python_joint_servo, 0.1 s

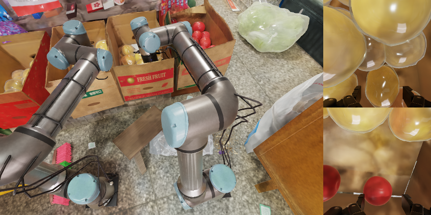R joints 106 -69 70 -75 -98 180, 520 -43 77, -22 -21 -95, 31 -94 13, 66. L joints 71 -89 92 -92 -89 -199, 510 269 104, -2 2 -100, 1 -100 -2, 73. Camera -107 -39 795, 52 -2 -85, -7 -100 -2
right.servo_j([1.853, -1.205, 1.221, -1.313, -1.706, 3.146])
right.gripper.move(0.066)
left.servo_j([1.242, -1.555, 1.612, -1.604, -1.557, -3.481])
left.gripper.move(0.073)

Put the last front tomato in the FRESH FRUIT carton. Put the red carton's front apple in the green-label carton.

right.servo_j([1.856, -1.200, 1.163, -1.268, -1.706, 3.158])
left.servo_j([1.251, -1.564, 1.559, -1.548, -1.554, -3.472])
